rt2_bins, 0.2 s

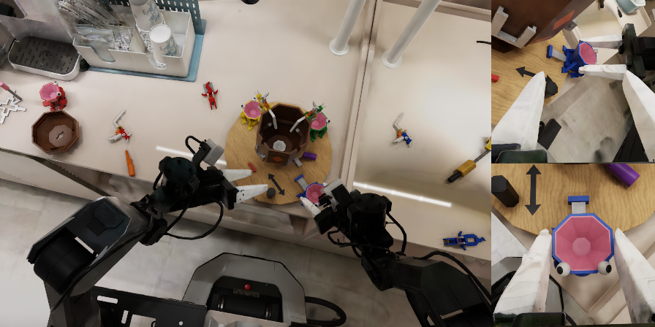R 368 -105 66, 55 53 -64, 69 -72 -1, 50. L 354 42 148, 41 -84 -35, -52 -53 67, 69. Camera 164 24 935, 27 5 -96, 17 -99 0

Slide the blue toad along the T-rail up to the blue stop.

0 131 130 128 128 128 128 239 128 128 128 128 128 128 72
